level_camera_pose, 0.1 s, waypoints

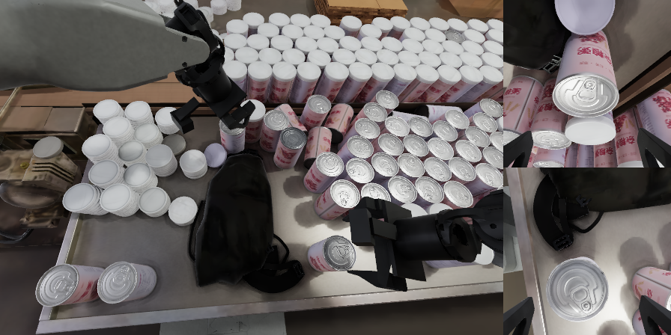R 200 401 59, -43 90 5, 11 0 99, 85. L -24 395 345, 27 94 22, -62 0 78, 86. Camera 550, 5 89 46, 100 -6 0
R550600265457590505511500599085 L494599336527594522438500578086

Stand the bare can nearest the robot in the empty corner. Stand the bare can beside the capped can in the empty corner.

R550601264457590505511500599086 L494600336527594521437501578086
